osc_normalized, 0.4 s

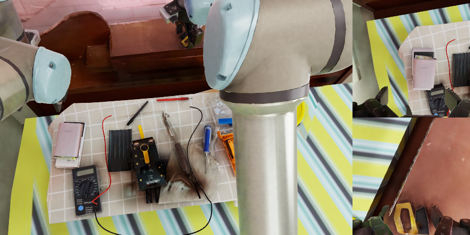R 720 -104 16, -1 1 -100, 88 47 0, 68. L 409 275 177, -20 2 -98, -11 -99 0, 87. Camera 70 -3 840, 41 -6 -91, -7 -100 3

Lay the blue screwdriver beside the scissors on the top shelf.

[-0.022, -0.003, 0.126, 0.000, 0.000, 0.000, -0.55, 0.000, 0.000, 0.000, 0.000, 0.000, 0.000, -1.00]
